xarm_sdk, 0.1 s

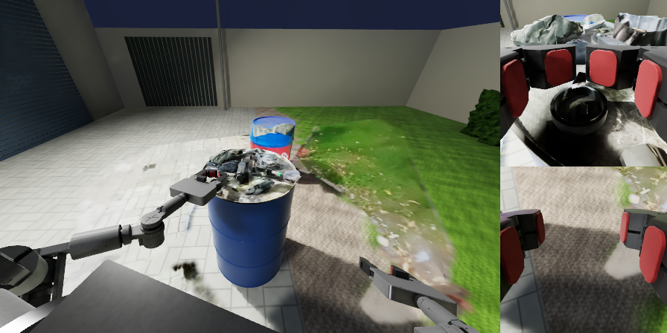R 705 -417 657, 74 -2 -67, -1 -100 2, 106. L 823 424 923, 98 -6 -20, -7 -100 -5, 2. Base. Head 18 33. Camera 127 16 1470, 80 26 -54, 31 -95 0
right.set_servo_cartesian([704.9, -417.0, 656.8, 178.2, -48.1, 0.9])
right.set_gripper_position(850)
left.set_servo_cartesian([823.4, 423.7, 922.9, -166.1, -77.8, -17.6])
left.set_gripper_position(13)
base.move(0.0, 0.0, 0.0)
head.move(18.0, 32.9)

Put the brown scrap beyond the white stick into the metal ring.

right.set_servo_cartesian([704.8, -417.0, 656.7, 178.1, -48.0, 1.1])
left.set_servo_cartesian([822.2, 424.6, 911.1, -166.6, -77.3, -17.4])
left.set_gripper_position(0)
head.move(17.9, 32.9)
